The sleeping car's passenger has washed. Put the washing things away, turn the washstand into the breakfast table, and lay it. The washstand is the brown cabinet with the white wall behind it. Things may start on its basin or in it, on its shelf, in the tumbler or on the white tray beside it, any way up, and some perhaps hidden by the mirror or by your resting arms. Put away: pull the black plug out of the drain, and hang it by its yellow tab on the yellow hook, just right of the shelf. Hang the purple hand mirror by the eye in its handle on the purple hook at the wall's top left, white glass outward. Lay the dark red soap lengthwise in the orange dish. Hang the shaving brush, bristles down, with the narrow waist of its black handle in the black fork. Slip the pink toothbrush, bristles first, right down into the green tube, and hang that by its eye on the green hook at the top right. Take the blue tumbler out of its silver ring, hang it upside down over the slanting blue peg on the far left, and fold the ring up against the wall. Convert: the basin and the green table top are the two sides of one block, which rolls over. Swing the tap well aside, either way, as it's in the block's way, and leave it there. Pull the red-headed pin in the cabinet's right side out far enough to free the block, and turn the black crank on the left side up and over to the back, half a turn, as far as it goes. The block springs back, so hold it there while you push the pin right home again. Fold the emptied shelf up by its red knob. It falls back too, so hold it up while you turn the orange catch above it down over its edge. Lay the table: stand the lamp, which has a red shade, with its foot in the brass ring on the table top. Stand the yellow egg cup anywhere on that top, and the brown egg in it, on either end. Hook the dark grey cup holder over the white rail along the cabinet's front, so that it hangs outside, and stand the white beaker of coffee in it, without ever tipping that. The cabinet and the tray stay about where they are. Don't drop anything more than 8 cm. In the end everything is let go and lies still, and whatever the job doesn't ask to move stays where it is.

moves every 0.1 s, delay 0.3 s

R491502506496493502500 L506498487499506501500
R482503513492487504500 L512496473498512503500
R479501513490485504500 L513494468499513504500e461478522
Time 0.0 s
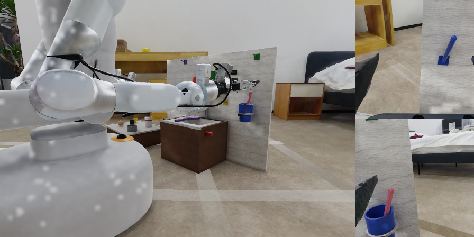C511 R572499442585483550552509415096e439507346 L453508576565506576576499435095e344506450

R478500514491484504500e517477464 L513493468499513504500e459476527
R478501513491484504500e520476466 L516495465498515504500
R478502514490483503500 L516494466498515503500
R478501514490484503500 L514493468499514504500
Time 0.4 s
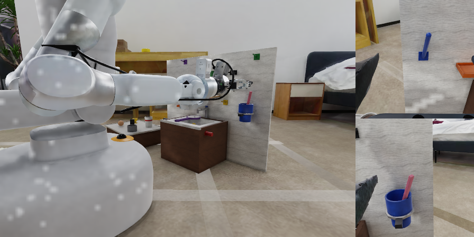C511 R566501447575494565566505425096e442503339 L458507566575511566566501425095e336502454

R479502514490484504500 L513493468499513504500
R478501515491484504500 L514493467499513503500
R479501514491484503500 L514494467498514503500e487489521
R487500508494490502500 L508496481499508502500e492492515
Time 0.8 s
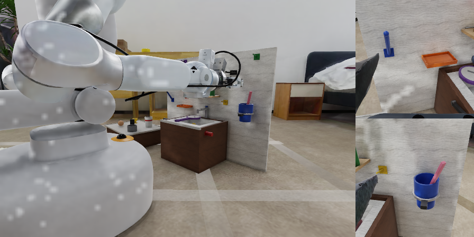C511 R556503453558508581581501442096e451494328 L464505552586517548549501413095e327496461

R490499506495492501500 L506496483500507502500
R486500509494490502500 L508497480499509503500
R487499509494490502500 L509496480499509502500
R494498506497494501500 L505496489500504501500
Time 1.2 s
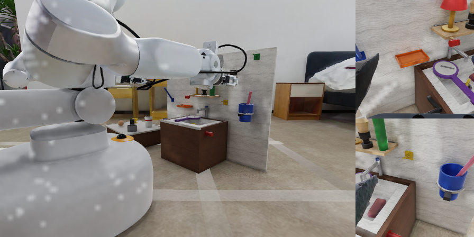C511 R548505457540521589591500459096e461487322 L469503541592521533534501406095e323492468

R499498502 L504497491499504501500
L505497489499505501500
L505497491500504501500
L504497491500503500500
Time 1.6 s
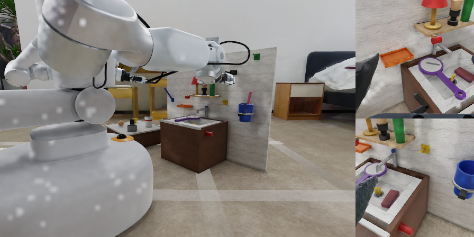C511 R545504459531526591595500467096e467485321 L472502535594524525526500403095e322491472

L504497491500503500500
L504497492500504501500
L504497492499504501500
L504497493
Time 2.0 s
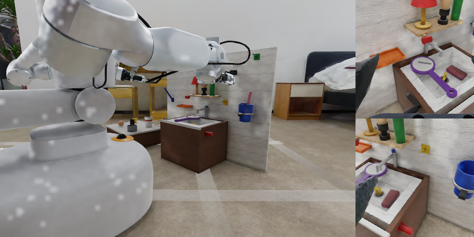C511 R545504460531526591595500468096e467485321 L473502532595525520520500402095e322490474

L502498496
L501499498
hold
hold
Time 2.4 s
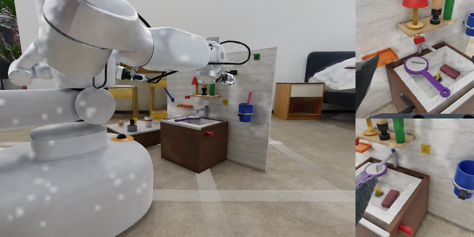C511 R545504459531526591595500468096e467485321 L475501529595526516517500401095e322490476

R496508512500501500492
R493515523500501500492
R488518530501500501487
R489518530501500500491
R488518530501500500488
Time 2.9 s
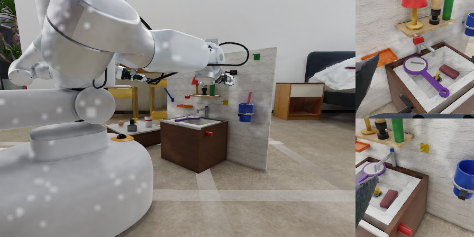C511 R544507463532527591594500467091e468487323 L475501529595526516517500401095e322490476

R489518530501501501491
R489517530501501501487
R488518531501500501491
R489518531500500501488
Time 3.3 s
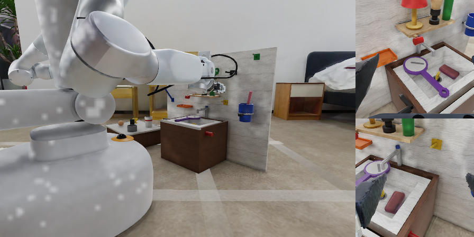C511 R541514473533527591594499466079e470493329 L475501529595526516517500401095e322490476

R490518530500501500491
R489517531501501500487
R488517531501500501491
R489517531501500501488
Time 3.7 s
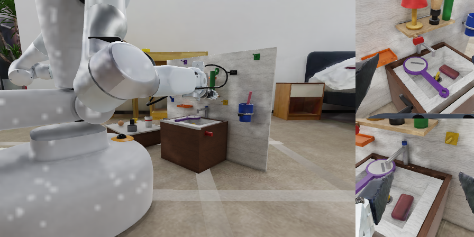C511 R537522485534527590594499465066e470501338 L475501529595526516517500401095e322490476

R489517531501501500491
R488517531501501500488
R488517531501500501491
R489517531501500501488
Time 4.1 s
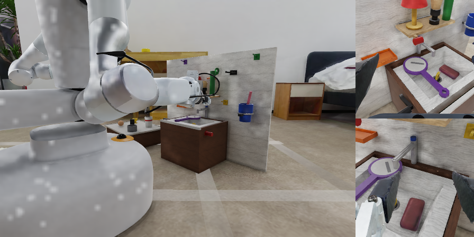C511 R534529496535527590593499464052e470508347 L475501529595526516517500401095e322490476

R490517531501500500491
R492516532501500500490
R496515533500501500493
R502511534500501500495
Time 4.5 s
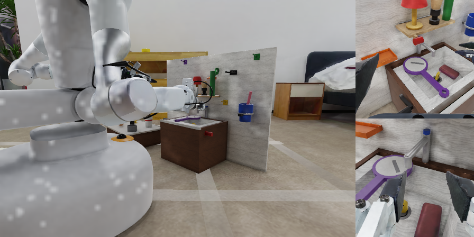C511 R530536507535527590593500463039e468513358 L475501529595526516517500401095e322490476

R506509534
R515506521501497500494e523499518
R519504510501494500494e530494506
R529502495500493499489
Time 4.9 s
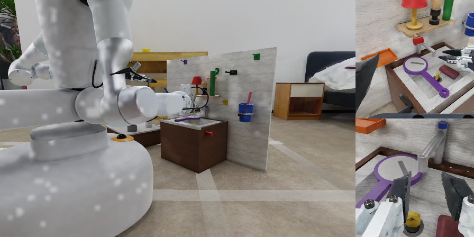C511 R530543521536527589593500462031e471516369 L475501529595526516517500401095e322490476

R532501489500492499492
R538499489499492498494
R536498494499493499500
R526497497500496499500
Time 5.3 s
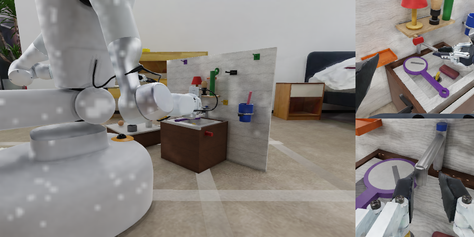C511 R536544523527526593596502472022e480515372 L475501529595526516517500401095e322490476

R521498501500497499500
R516499503500496499500
R517499503501496499500
R513499503501497500500
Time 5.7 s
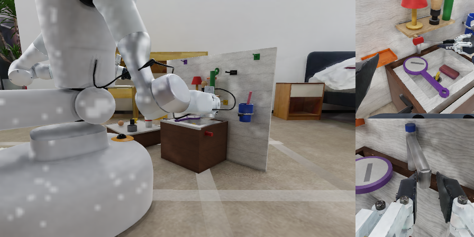C511 R547544520517527595598501482019e490511373 L475501529595526516517500401095e322490476

R509499502
R506499503500499499500
R506498504500498499500
R507498504
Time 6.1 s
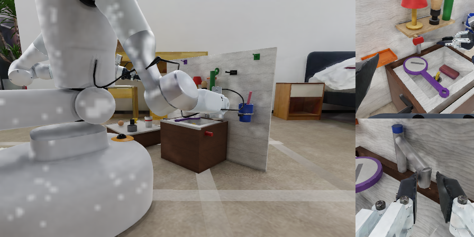C511 R552544521513527595599501486019e495509376 L475501529595526516517500401095e322490476

R507498504500498499500
R507498505501497500500
R505498504
R503498502
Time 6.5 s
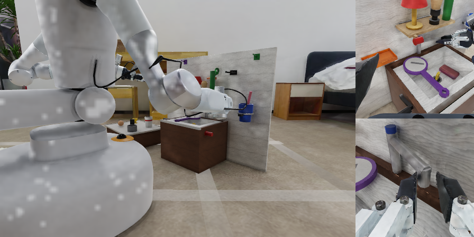C511 R555544522511527596599500488019e497508378 L475501529595526516517500401095e322490476

R499499502
R499499502
R499499502
R499499502
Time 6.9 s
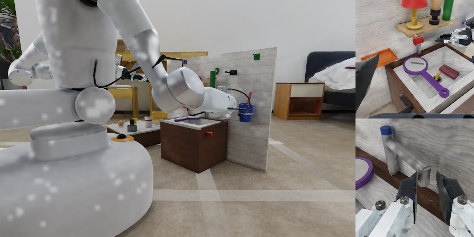C511 R556544523509527596600501490019e499507379 L475501529595526516517500401095e322491476

R499498502
R499499501
R499499501
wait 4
R499496489 L510510498498497503494
R497492476 L519520496496493506494
R499493467 L524523491495491506488
R498495466 L525523489494491505491
R499498479 L525523489494492505487e529525502
R501501491 L524525491495491506491e531523504
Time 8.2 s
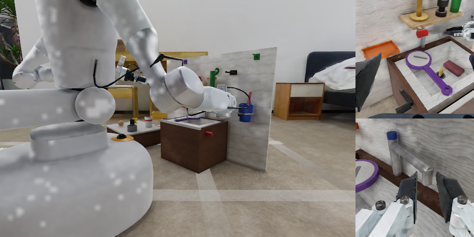C511 R555541518509525596600501490019e498507374 L479507529592533523525498403090e327496477

R501502497 L524528491495491507488
R501502497 L524529490495491507491
R501502497 L523529492496491507488
R501502497 L522530492496491507491e529513524
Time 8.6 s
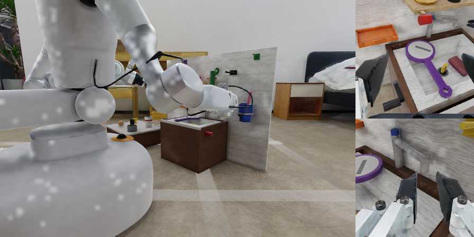C511 R554540512509525596600500490019e497506368 L488517527584542533539494408076e339506476

R501502498 L521531492497491507488
L520532491498492508491
L519531491497492507488e535511510
L516526494498493506491
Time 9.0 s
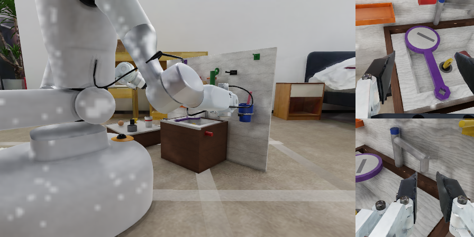C511 R555540511509526596600500490019e497506368 L497528526574552543554494416063e354514478

L513522495499495505494
L507514497499497503500e513502510
L504512498499497503493e510500517
L505510500500498503493
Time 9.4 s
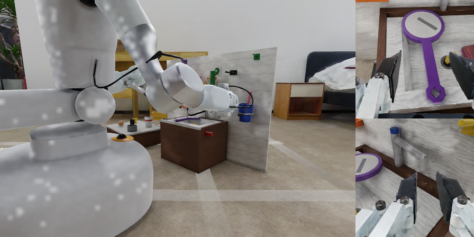C511 R555540511509526596600500490019e497506368 L504539523563560550564497423050e368518481

L506511497500498503495
L504510498500497503500
L504510498499498502500e510499518
L504509499499498502500e508497526
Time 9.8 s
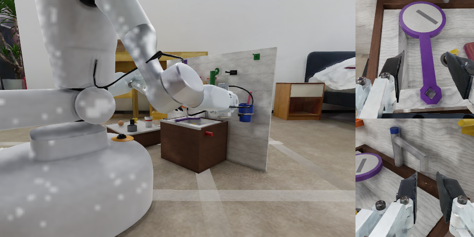C511 R555540511509526596600500490019e497506368 L506542523559562552567498426044e372519483

L503508501501499503500
L504508498500499502500
L502506499e505499509
L501503500e502498511
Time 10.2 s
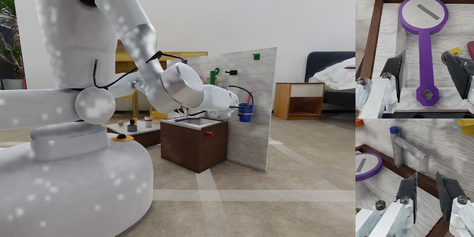C511 R555540511509526596600500490019e497506368 L507545523556564553570499428043e377519487

L500502502
L499503500
L499502500
L499502500
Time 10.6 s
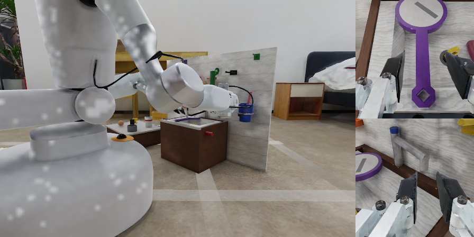C511 R555540511509526596600500490019e497506368 L508546522555564554570500429043e379519489

L499502501
hold
hold
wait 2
L507508506
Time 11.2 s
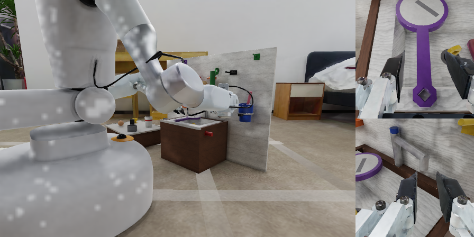C511 R555540511509526596600500490019e497506368 L508546522554564554570500429043e379518490

L512514511
L510513512e509495524
L508510510e509493528
L508508509
L507508506
L505506504e506494518
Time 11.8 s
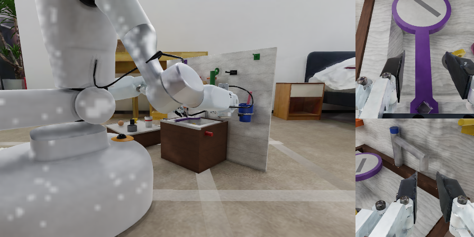C511 R555540511509526596600500490019e497506368 L512551526554565554570499429043e382517496

L505504504e506492521
L504504506
L504505504
L504505503
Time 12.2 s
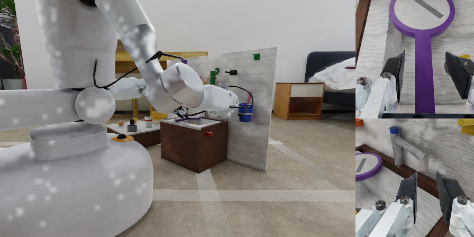C511 R555540511509526596600500490019e497506368 L514554528554565553570499429043e384516501

L505504504e506494513
L503503502e505494515
L501500502501500500463
L500500499500500500463
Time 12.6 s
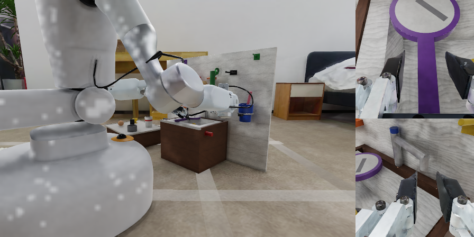C511 R555540511509526596600500490019e497506368 L516556529554565553570499429043e385514505

L500500500500500500474
L500499500500500500489
L501499500500500500489
L501499500500500500489
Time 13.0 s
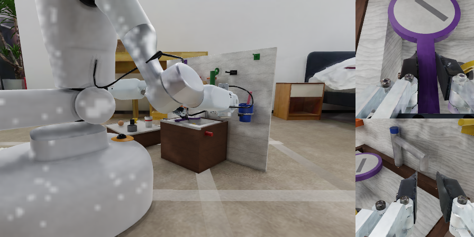C511 R555540511509526596600500490019e497506368 L516556530554565554570500429018e386513508

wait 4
L499487500
L498475500501501500490
L490470500504508502490
L480476500507515504490
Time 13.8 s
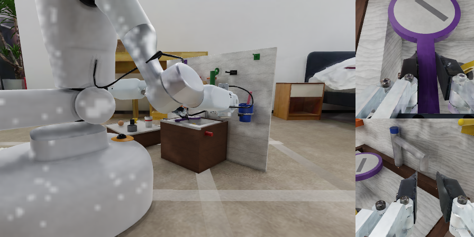C511 R555540511509526596600500490019e497506368 L516556530554565554570500429018e386512508

L475480500508517505490e469468546
L474481498508517506490e472462549
L475479498509518506490
L475480497508517506490
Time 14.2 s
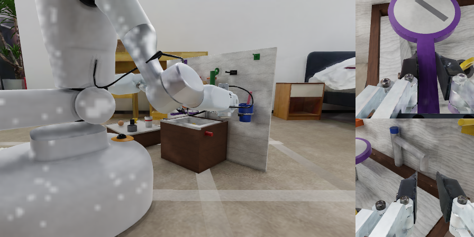C511 R555540511509526596600500490019e497506368 L511547530558564550560508420018e379508516

L474480498508517505490e475453537
L475479499508517505490e477446537
L474480500509517506490
L476479498509517506490
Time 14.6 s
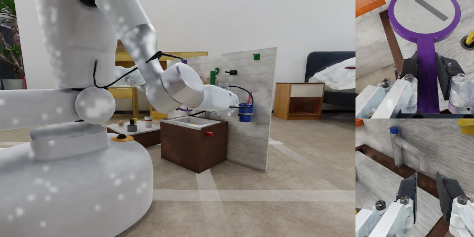C511 R555540511509526596600500490019e497506368 L500540530563565543537523410018e368492532

L478477501509516507490
L480474503509516507490e485443519
L484468507510515506490e493430522
L486464510511514507490
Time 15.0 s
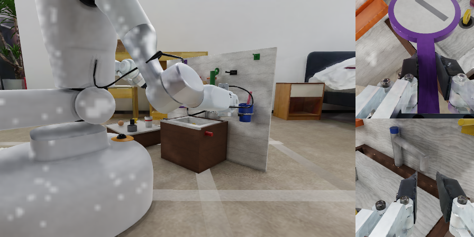C511 R555540511509526596600500490019e497506368 L489531530566567534508538408018e358468544

L492464512512514508490
L495467514513513508490
L498471516514514509490e515425505
L500476516515515510490e516430500
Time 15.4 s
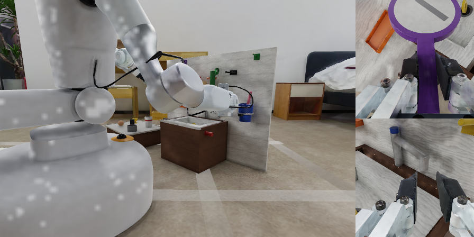C511 R555540511509526596600500490019e497506368 L485519532567568530489549414018e356445551

L502480517515515510490e517440497
L503486518514513509490
L505491514512512509490
L507492513512512508490
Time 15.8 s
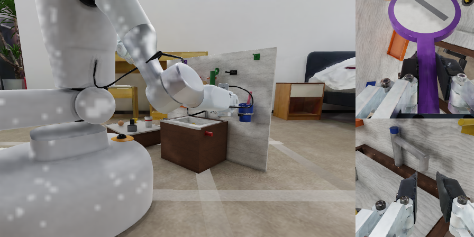C511 R555540511509526596600500490019e497506368 L486508537564571529463562431018e362419552

L509492512512513508490e526455490
L508493511511513508490e530449486
L507492514512512509490
L506493515512512509490
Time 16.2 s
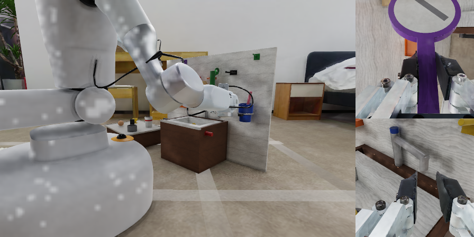C511 R555540511509526596600500490019e497506368 L488505541561574529443566451018e370404550

L508491513512513508490
L508492513512513508490e528463478
L508492512512513508490e530464476
L507491514513512509490
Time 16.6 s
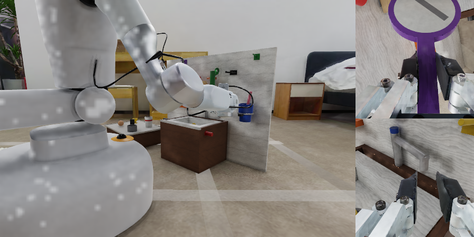C511 R555540511509526596600500490019e497506368 L491502545557576530428564475018e381387544

L508492513512512509490
L509491512512513508490
L508492513512513508490
L508492513512513508490
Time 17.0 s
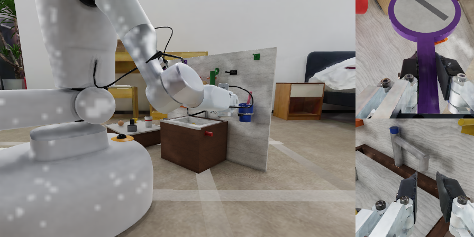C511 R555540511509526596600500490019e497506368 L494500548554578532418558497018e390376536

L509491513512512508490
L508491512512512508490
L508491512512513508490
L508492512511513508490
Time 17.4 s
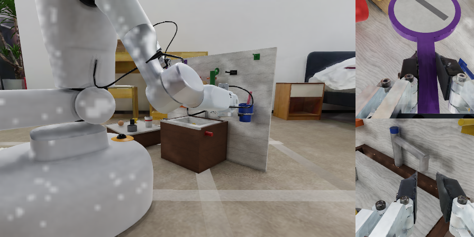C511 R555540511509526596600500490019e497506368 L497497552551578535414546523018e398370529

L508492513511512508490
L508491513512512508490
L509491512512513508490
L509491512512513509490e506500497
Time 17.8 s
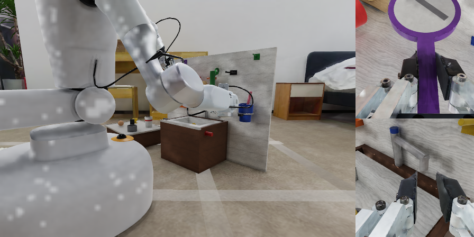C511 R555540511509526596600500490019e497506368 L500494556549578538416530546018e405365522

L508491513512512508490e503502502
L510492510511512507490
L505497505506507505490
L501500503e500502503
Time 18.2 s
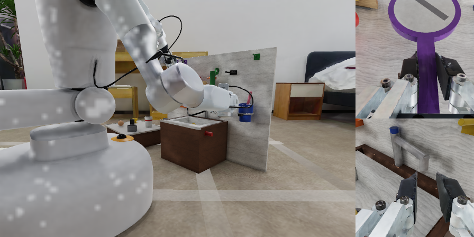C511 R555540511509526596600500490019e497506368 L503490561547577543425510565018e409363518

L499501502e497503506
hold
hold
hold
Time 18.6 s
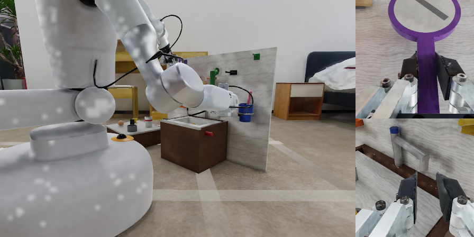C511 R555540511509526596600500490019e497506368 L505489563547576545430501572018e411363517

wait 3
L502499501
L504498503
L506499505
L506500505e496509514
L506501504e495510516
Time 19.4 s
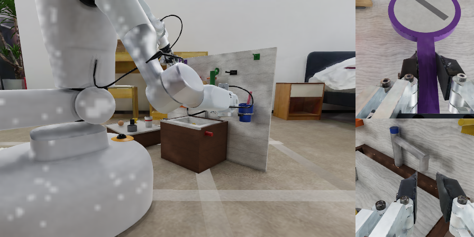C511 R555540511509526596600500490019e497506368 L505489564546577544430501572018e410364519

L506501504
L506501504
L506501505
L504501503
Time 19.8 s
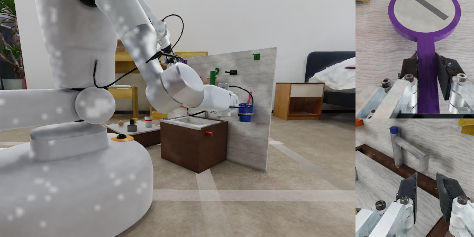C511 R555540511509526596600500490019e497506368 L508489566546577545430501572018e410367522

L504501503e498506508
L505501503e498507510
L506501504
L504500503
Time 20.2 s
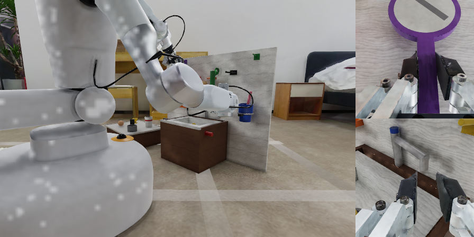C511 R555540511509526596600500490019e497506368 L509489567546577545430500572018e411368523

L504501504
L505502504
L506501505
L504500502e499505506
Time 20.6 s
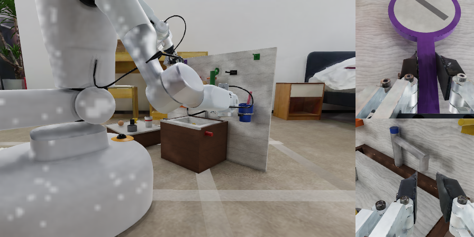C511 R555540511509526596600500490019e497506368 L511490569546577545430501572018e411370526

Le497504505
hold
hold
hold
